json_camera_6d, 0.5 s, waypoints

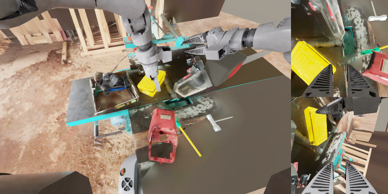R 205 -254 585, -57 -24 79, -47 -69 -55, 37. L 64 -60 634, 27 55 79, 19 78 -60, 45. Base. Head 0 54. Camera 599, -2 -59 -80
{"right": {"position": [0.205, -0.254, 0.585], "rotation": [-0.677, 0.683, -0.273, -0.471, -0.688, -0.552], "gripper": 0.037}, "left": {"position": [0.064, -0.060, 0.634], "rotation": [0.945, -0.310, -0.103, 0.189, 0.777, -0.600], "gripper": 0.045}, "base": [0.000, 0.000, 0.000], "head": [0.000, 0.951]}

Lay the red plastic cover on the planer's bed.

{"right": {"position": [0.205, -0.254, 0.585], "rotation": [-0.678, 0.683, -0.273, -0.472, -0.689, -0.551], "gripper": 0.037}, "left": {"position": [0.072, 0.088, 0.510], "rotation": [0.999, -0.014, -0.029, -0.008, 0.772, -0.636], "gripper": 0.046}, "base": [0.000, 0.000, 0.000], "head": [0.000, 0.949]}
